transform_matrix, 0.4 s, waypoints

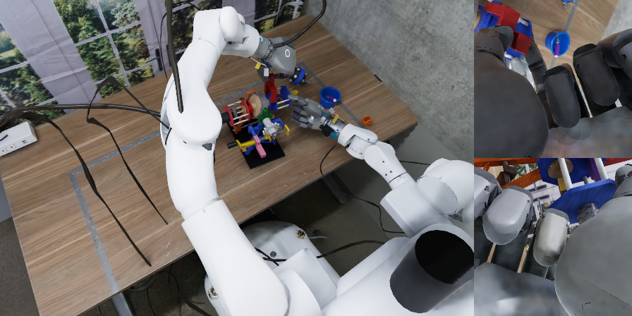R 514 -245 195, 51 79 34, -66 11 74, 67, tips -67 -117 238, -68 -200 238, -24 -130 145, -1 -129 144, 15 -131 138. L 537 -191 309, 47 -5 -88, -15 -99 -2, 12, tips -51 158 218, -52 178 219, -26 152 124, -7 162 127, 13 158 114. Camera -15 290 1093, 42 -27 -87, -54 -84 0
right matrix: -0.546 -0.663 0.512 0.514 0.603 0.113 0.790 -0.245 -0.581 0.740 0.338 0.195; gripper: 0.067; thumb: -0.067 -0.117 0.238; index: -0.068 -0.200 0.238; middle: -0.024 -0.130 0.145; ring: -0.001 -0.129 0.144; little: 0.015 -0.131 0.138
left matrix: 0.871 -0.151 0.467 0.537 -0.143 -0.988 -0.053 -0.191 0.470 -0.020 -0.883 0.309; gripper: 0.012; thumb: -0.051 0.158 0.218; index: -0.052 0.178 0.219; middle: -0.026 0.152 0.124; ring: -0.007 0.162 0.127; little: 0.013 0.158 0.114

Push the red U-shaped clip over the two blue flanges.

right matrix: -0.545 -0.665 0.511 0.514 0.603 0.112 0.790 -0.245 -0.582 0.739 0.340 0.195; gripper: 0.025; thumb: -0.067 -0.116 0.238; index: -0.067 -0.199 0.238; little: 0.015 -0.132 0.138
left matrix: 0.872 -0.156 0.465 0.537 -0.144 -0.988 -0.061 -0.190 0.469 -0.013 -0.883 0.306; gripper: 0.000; index: -0.052 0.178 0.218
